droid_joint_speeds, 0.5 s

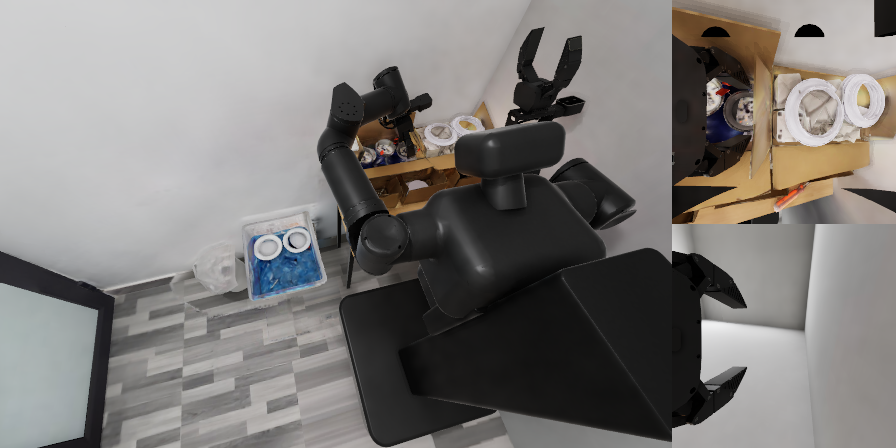R joints 3 -4 -7 -149 -89 0 23, 328 -239 608, 28 11 95, 96 -11 -27, 107. L joints 80 170 76 -72 57 48 -47, 507 -83 111, -1 -34 -94, -100 0 0, 90. Camera -206 369 885, 49 -11 -86, -23 -97 0

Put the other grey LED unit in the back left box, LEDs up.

[0.00, 0.00, 0.00, 0.00, 0.00, 0.00, 0.00, 0.01, -0.36, -0.22, 0.05, -0.26, 0.08, 0.16, -0.22, 0.17]
